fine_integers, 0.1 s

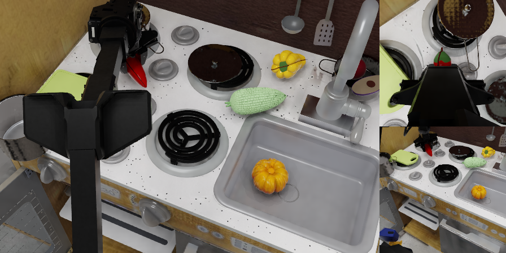R 469 234 107, 29 20 -94, 80 -59 12, 26. Camera -5 -86 672, 55 24 -80, 41 -91 0
46886,23358,10749,-27112,-14011,-5445,2596

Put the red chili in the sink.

46880,23333,10971,-27092,-13974,-5736,0
